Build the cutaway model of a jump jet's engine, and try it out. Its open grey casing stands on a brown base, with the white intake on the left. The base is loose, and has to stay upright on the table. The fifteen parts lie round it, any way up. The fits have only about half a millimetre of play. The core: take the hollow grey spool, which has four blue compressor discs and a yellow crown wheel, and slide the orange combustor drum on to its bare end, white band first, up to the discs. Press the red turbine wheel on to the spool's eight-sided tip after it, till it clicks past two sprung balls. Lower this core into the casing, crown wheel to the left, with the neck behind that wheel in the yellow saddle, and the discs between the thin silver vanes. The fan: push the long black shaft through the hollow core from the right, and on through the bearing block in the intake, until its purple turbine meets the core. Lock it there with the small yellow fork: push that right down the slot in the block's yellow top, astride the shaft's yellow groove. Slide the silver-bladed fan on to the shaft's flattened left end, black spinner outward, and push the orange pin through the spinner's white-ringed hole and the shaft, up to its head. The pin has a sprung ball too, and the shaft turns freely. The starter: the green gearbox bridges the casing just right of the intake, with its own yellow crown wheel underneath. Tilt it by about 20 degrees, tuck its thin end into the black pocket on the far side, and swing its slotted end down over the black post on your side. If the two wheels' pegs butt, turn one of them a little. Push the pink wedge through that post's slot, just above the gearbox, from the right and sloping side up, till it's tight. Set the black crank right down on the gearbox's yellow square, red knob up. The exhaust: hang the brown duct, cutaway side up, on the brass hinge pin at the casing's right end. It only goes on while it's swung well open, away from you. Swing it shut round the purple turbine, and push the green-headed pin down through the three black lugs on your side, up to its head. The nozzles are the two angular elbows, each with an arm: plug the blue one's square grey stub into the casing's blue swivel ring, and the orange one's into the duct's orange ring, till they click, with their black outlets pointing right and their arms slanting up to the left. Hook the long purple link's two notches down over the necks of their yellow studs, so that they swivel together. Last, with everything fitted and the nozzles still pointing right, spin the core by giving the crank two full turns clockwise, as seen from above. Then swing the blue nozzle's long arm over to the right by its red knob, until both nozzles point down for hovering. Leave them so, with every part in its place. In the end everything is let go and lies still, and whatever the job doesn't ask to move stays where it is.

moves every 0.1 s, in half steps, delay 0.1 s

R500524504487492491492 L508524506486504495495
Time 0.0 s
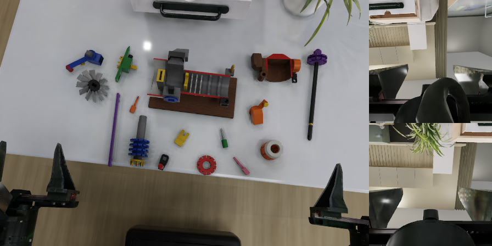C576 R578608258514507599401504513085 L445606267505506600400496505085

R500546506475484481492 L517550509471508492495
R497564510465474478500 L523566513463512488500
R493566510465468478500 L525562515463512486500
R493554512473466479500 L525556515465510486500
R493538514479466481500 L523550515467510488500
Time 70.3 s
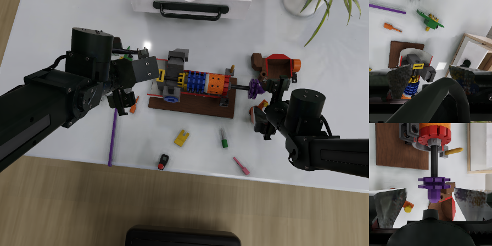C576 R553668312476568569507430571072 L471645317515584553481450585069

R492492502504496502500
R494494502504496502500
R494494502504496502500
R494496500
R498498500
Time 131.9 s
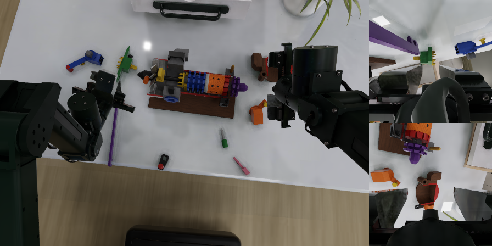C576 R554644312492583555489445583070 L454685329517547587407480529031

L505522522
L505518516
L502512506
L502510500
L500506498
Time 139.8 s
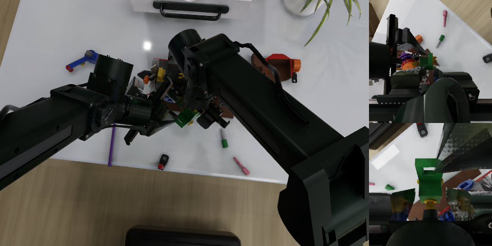C576 R507657293487599492425496566047 L501648289569571508445560443008

R502502500502498500460
R502500500502498500468
R502498502502498498471
R502498502500498498471
R502498502502498498471
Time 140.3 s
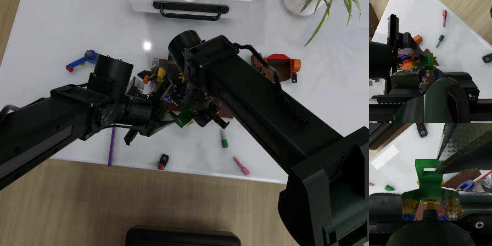C576 R507658293487599492425495566030 L501648289570571508445560443008

hold
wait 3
L500500498500500500515
L500500498500500500515
L500500500500500500511
hold
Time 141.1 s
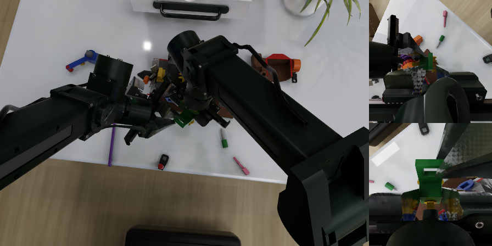C576 R508658294489599493424496564030 L501648289570571508445560443021

hold
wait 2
L484484499
L468468498
L462464496
L468470494
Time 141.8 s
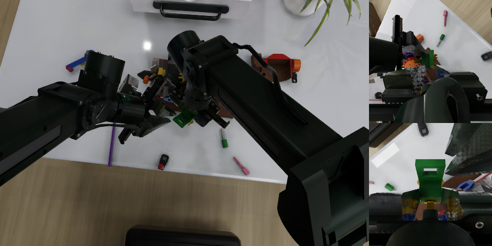C576 R508658293488599493424496565030 L497643289570571509445561443021

L484484493
L494494494
hold
hold
hold
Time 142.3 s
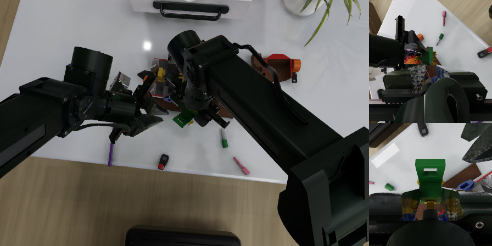C576 R508658293488599493424495565030 L495641288570571508445561443021

hold
hold
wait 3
L480490499502498504500
L460480498504496508500
R491478521512488493490 L420492496515480525500
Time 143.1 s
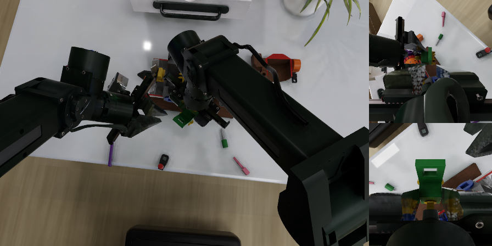C576 R508658293488599493424495565030 L492638288569572510445561443021

R482458541523474487490 L393512492524468543500
R473450562537458478490 L378520495533458552500
R472458568543450472490 L374518503537456552500
R476476571544448468490 L378516505535458550500
R476486577546448467490 L382512506535460548500
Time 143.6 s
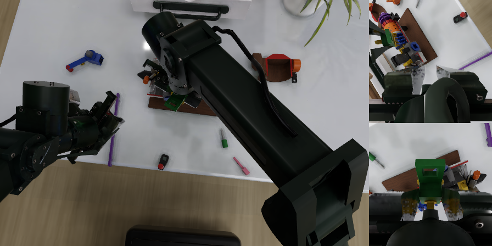C576 R501647307500598518408493539030 L465642284532585542440552439021

R476514577545452472490 L408506507528468539500
R474538576541458476490 L430502510524474529500
R485554553525474485490 L462496510515486515500
R496558530512488491490 L482494509508492506500
R501534516506496496490 L493494510504496502500
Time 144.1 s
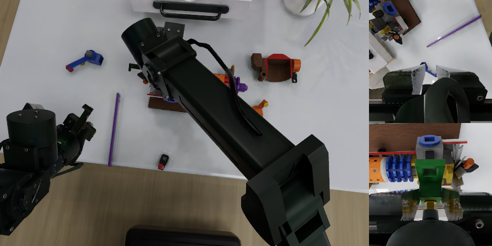C576 R497655319505591541401500513030 L452644283508582556440549437021

R501512512506498496490 L494496506
R501502510 L496496506
R500502506 L496496506
R498504506 L496496506
R498504506 L498496504
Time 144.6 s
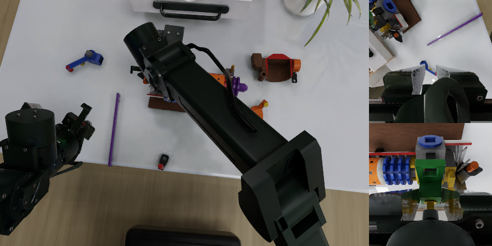C576 R498657320506590542401501512030 L451644284507582557440549437021

R498504504
hold
hold
hold
hold
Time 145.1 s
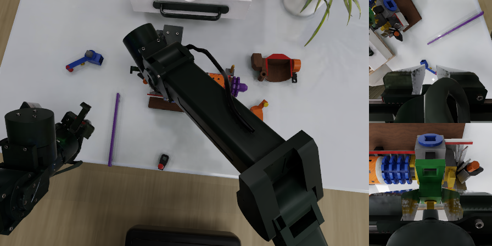C576 R497657321507590543401502512030 L451643284507582557440549437021

hold
R502504504
R502508506498500502490
R503510510
R505512512
R504512506
R502508508500500500490
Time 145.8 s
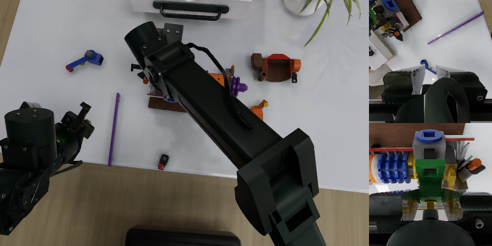C576 R498659323507590543401501512030 L451643284507582557440549437021

R503506512502500500490
R502506506514500499490
R500508502526500499490
R500510500534500496490
R500512500536502496490
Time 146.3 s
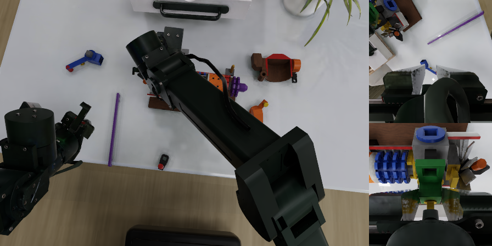C576 R498661323508583555401502512030 L451643284507582557440549437021

R500506502522502499490
R500506502518500499490
R500508500518500501490
R500508500518500499490
R500508500514498499490
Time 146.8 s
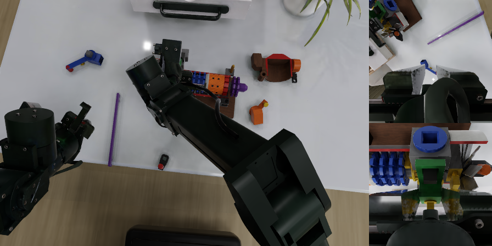C576 R498663324511571569401502513030 L451643284507582557440549437021

R500510500512498499490
R500512500510498499490
R500500500500500500490
R500500500500500500490
hold
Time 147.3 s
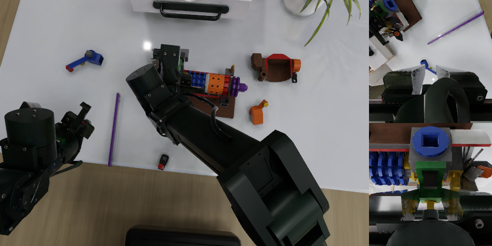C576 R498663324511567573401504512030 L451643284507582557440549437021

hold
hold
R500502500500500502515
R500502500500500502515
R500502500500500502512
R502504496
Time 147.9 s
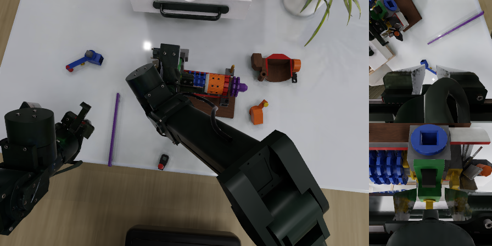C576 R498663324511566574401503512043 L451643284507582557440549437021

R502504498
hold
hold
R497482480
R494466460
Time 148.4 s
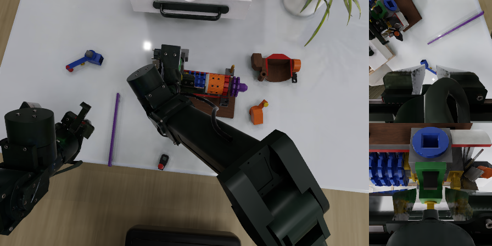C576 R498663323511567573401503512043 L451643284507582557440549437021

R499454448498510508500
R511452443497520516500
R533474446493532522500
R543492450492540529500
R547506449490544533500
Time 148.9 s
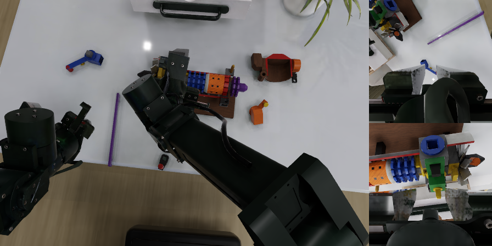C576 R501655310512571569405489528043 L451643284507582557440549437021

R547510451490546537500
R551512449490550543500
R553514443488552545500
R555516441487556547500
R555516439487558549500
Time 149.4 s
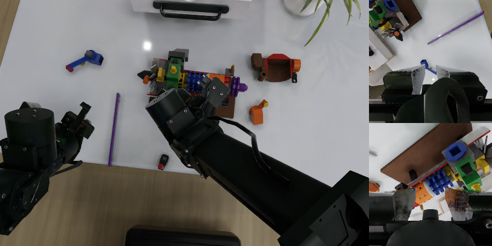C576 R513658298512581557431466563043 L451643284507582557440549437021

R557520439487558549500
R555520439489558549500
R553520441489558549500
R553522441489558549500
R553522443489558549500
